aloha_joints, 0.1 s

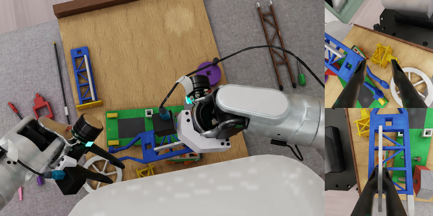R joints -68 -38 76 -12 77 20 72, 221 -43 144, -18 32 -93, 98 -5 -20, 5. L joints -73 48 -102 12 23 -32 -63, 192 104 128, -48 -67 -56, -57 73 -38, 33. Camera 163 17 781, 19 -4 -98, -20 -98 0
[-1.276, 0.837, -1.773, 0.211, 0.399, -0.556, -1.097, 0.87, -1.193, -0.668, 1.330, -0.204, 1.348, 0.349, 1.259, 0.13]

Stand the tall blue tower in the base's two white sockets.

[-1.302, 0.796, -1.793, 0.210, 0.447, -0.560, -1.117, 0.89, -1.208, -0.614, 1.351, -0.186, 1.363, 0.385, 1.277, 0.00]
